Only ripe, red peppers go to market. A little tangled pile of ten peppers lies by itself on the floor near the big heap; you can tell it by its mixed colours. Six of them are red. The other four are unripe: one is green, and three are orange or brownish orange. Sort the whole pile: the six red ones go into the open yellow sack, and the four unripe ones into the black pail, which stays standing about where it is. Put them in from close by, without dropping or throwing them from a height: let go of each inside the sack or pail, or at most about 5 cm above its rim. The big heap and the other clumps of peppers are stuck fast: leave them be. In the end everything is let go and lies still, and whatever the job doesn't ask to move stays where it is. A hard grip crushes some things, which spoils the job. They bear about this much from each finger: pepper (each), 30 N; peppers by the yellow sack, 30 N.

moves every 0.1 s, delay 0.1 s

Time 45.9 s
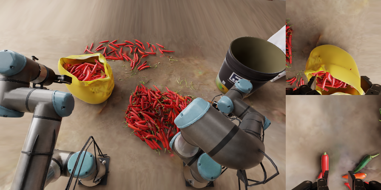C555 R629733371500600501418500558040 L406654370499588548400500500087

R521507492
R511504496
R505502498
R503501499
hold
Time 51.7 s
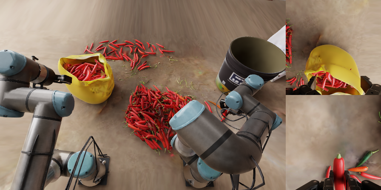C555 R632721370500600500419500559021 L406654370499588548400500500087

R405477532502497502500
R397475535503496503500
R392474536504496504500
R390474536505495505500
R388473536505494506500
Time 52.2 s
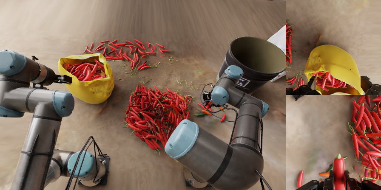C555 R604715380497600503417496556021 L406654370499588548400500500087

R388473536506493506500
R387474536506492506500
R387474536507492506500
R387474537507492506500
R387474537507492506500
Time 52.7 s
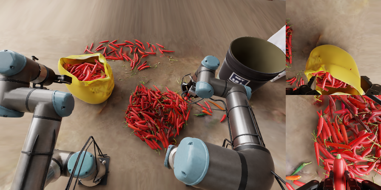C555 R571707391491599508414488549021 L406654370499588548400500500087

R387473537507492506500
R386473537507491506500
R386473537508491506500
R386474537508491506500
R386474537508492506500
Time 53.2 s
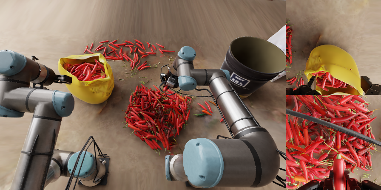C555 R538699403484598515411480540021 L406654370499588548400500500087

R386474537508492506500
R386475537508492506500
R386476537508492506500
R386477537508492506500
R385478537508492506500
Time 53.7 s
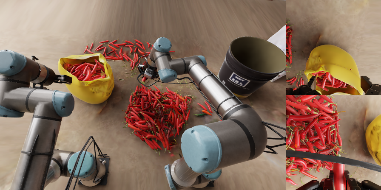C555 R504691415477595521409471530021 L406654370499588548400500500087

R385480537508493505500
R385482537508493505500
R385484537507494504500
R385487537506495503500
R384489537505496503500
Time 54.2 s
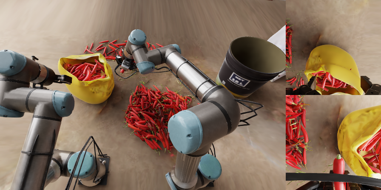C555 R470685427471592527409465521021 L406654370499588548400500500087

R384493537504497502500
R384496537503498502500
R387503536
R390510534
R406521529
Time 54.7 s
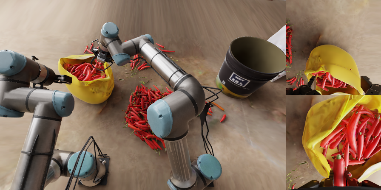C555 R436683439468590530409462516021 L406654370499588548400500500087

R420531524
R444534516
R463535510
R479527505
R489518503
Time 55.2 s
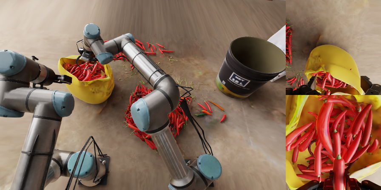C555 R415691446467590530409462516021 L406654370499588548400500500087

R494510502
R497505501
R498503500
R498502500
R499502500
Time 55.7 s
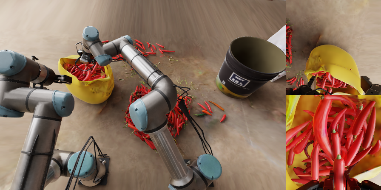C555 R413694447467590530409462516021 L406654370499588548400500500087

hold
hold
hold
hold
R500499500500500499515
R500499500500500499515
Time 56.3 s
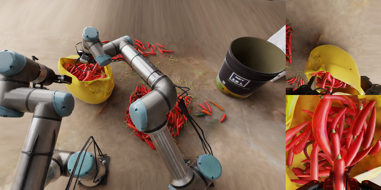C555 R412694447467590530409461516021 L406654370499588548400500500087

R503488499500500499515
R505477498500500500515
R529466492500500500508
R551456486
R578460479
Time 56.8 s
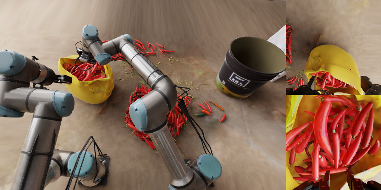C555 R415691446468590530409462516036 L406654370499588548400500500087

R597470474
R609483470
R616494467499500500500
R619503466498501500500
R620510465497502499500
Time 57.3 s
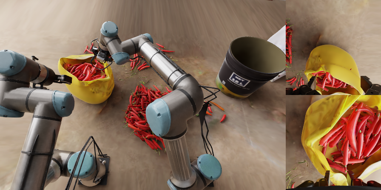C555 R442683439468590530409463516036 L406654370499588548400500500087

R620516465496504498500
R620520465495505498500
R619524465494506497500
R619527465493507497500
R618530465493507496500
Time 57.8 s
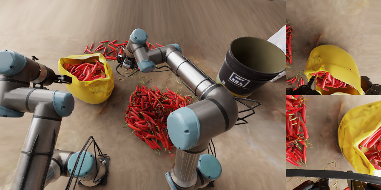C555 R479688429471592526409465522036 L406654370499588548400500500087

R617531465492508496500
R617532465492508495500
R617533465492509495500
R617533465492509495500
R617533465492509495500
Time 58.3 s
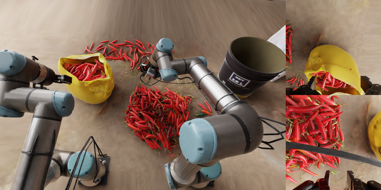C555 R514697418478595521410472532036 L406654370499588548400500500087

R617533466492509495500
R616533466492509495500
R616533466492509495500
R616533465492509495500
R616533465493509494500
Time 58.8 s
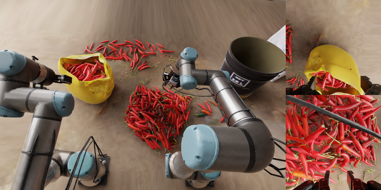C555 R549707408485598514412480543036 L406654370499588548400500500087

R616533465493509494500
R616533465493509494500
R616533465493509494500
R616533465493509494500
R616533465493508494500
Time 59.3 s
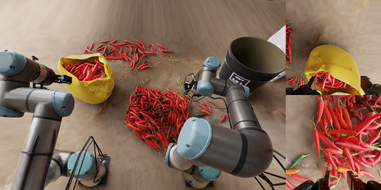C555 R585717398492599508415489552036 L406654370499588548400500500087

R617533465494508494500
R617534465495507495500
R615534466496506496500
R613533466497505497500
R603530469498503498500
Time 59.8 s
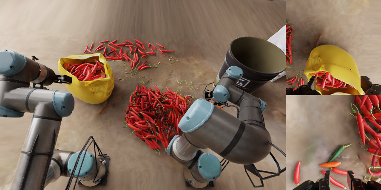C555 R620727388498600502419497559036 L406654370499588548400500500087

R592527472498502498500
R573521478
R557516483
R538510489
R523506493
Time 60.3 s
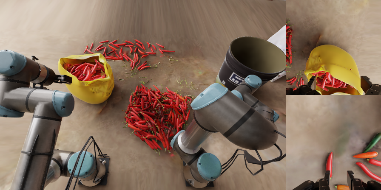C555 R645735380500600500421500561036 L406654370499588548400500500087

R513503496
R507501498
R503500500
hold
hold
